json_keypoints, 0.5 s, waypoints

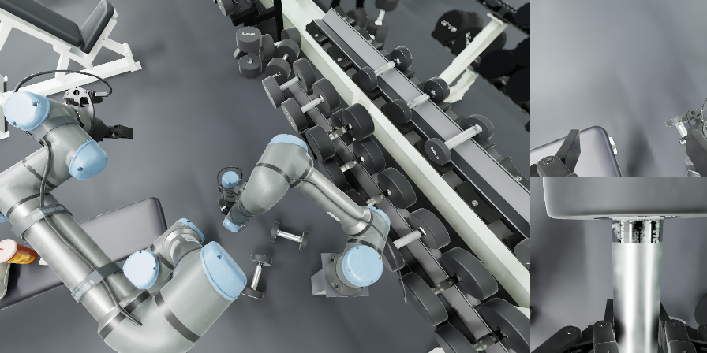R 346 120 273, -16 5 -99, 42 -90 -12, 33. L 372 418 921, 46 -1 -89, 3 -100 2, 87. Camera -123 -35 1574, 47 -1 -88, -2 -100 0
{"right": {"points": [365.3, 113.6, 391.1, 334.6, 144.0, 276.1, 356.7, 96.0, 269.8]}, "left": {"points": [317.0, 419.0, 1027.7, 373.4, 364.7, 922.1, 370.0, 472.0, 919.7]}}

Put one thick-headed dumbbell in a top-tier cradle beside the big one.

{"right": {"points": [370.7, 24.7, 517.2, 341.1, 43.7, 402.0, 347.3, 24.8, 399.1]}, "left": {"points": [317.1, 419.0, 1027.7, 373.4, 364.6, 922.1, 370.0, 472.1, 919.7]}}
